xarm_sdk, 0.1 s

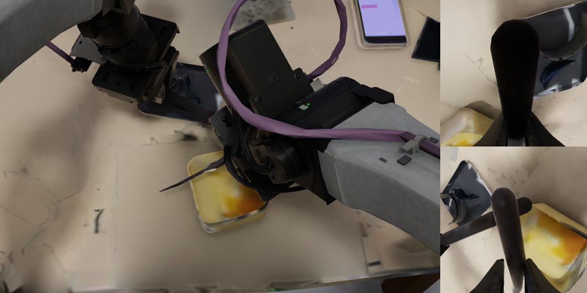R 310 -43 120, 46 16 -87, -69 -56 -47, 15. L 404 64 89, 9 -22 -97, 90 -40 18, 12. Camera -7 -14 695, 48 0 -88, 0 -100 0
right.set_servo_cartesian([309.7, -42.7, 120.3, -152.0, -8.5, -55.6])
right.set_gripper_position(138)
left.set_servo_cartesian([403.8, 63.9, 89.5, 169.8, 9.2, 64.1])
left.set_gripper_position(111)

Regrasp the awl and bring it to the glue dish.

right.set_servo_cartesian([293.7, -37.6, 107.8, -156.6, 2.4, -63.8])
right.set_gripper_position(0)
left.set_servo_cartesian([372.0, 48.9, 94.3, 172.5, 14.1, 72.8])
left.set_gripper_position(0)
